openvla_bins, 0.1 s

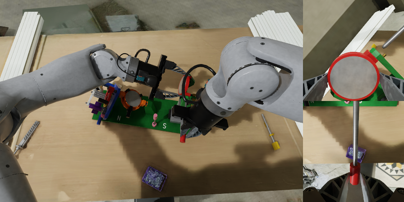R 92 94 504, -29 61 73, 95 26 16, 14. L 100 -52 587, 96 23 17, -28 91 31, 65. Camera 757, 0 -46 -89

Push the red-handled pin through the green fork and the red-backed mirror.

128 128 128 128 128 128 0 128 129 129 129 128 129 76
